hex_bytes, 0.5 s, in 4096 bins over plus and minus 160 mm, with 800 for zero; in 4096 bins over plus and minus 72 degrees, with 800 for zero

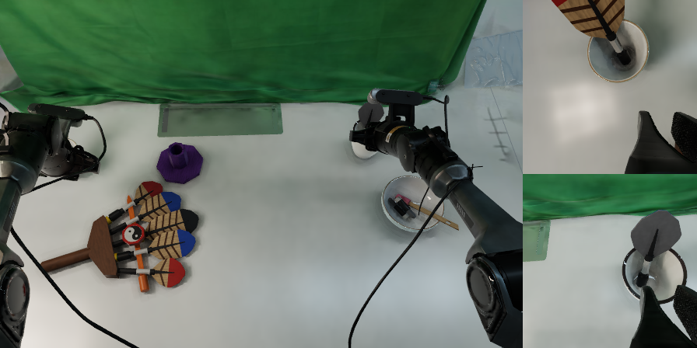R 244 704 517, -5 75 66, 100 7 -1, 23. L -360 705 424, -20 94 27, 97 22 -6, 23. Camera 824, 1 86 51, 100 -2 0

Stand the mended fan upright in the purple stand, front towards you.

800800800800800800C35466A3D75E7736F9CF7C33
